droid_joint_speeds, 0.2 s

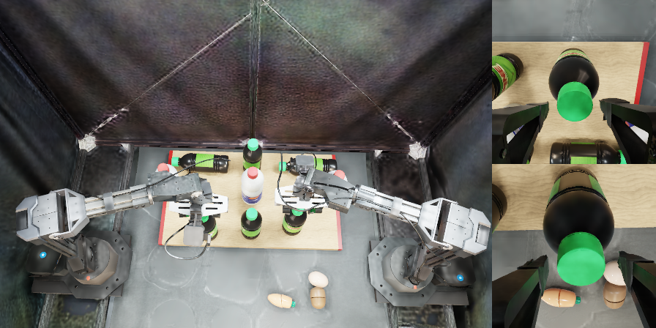R joints -21 -1 7 0 84 69, 126 -133 201, 0 1 -100, 0 -100 -1, 49. L joints 18 0 8 1 84 108, 114 133 199, 0 1 -100, 0 100 1, 49. Camera -212 6 1238, 42 1 -91, 2 -100 0

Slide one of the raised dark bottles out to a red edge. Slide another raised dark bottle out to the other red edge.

[0.00, 0.00, 0.00, 0.00, 0.00, 0.00, 0.90, 0.00, 0.00, 0.00, 0.00, 0.00, 0.00, 0.89]
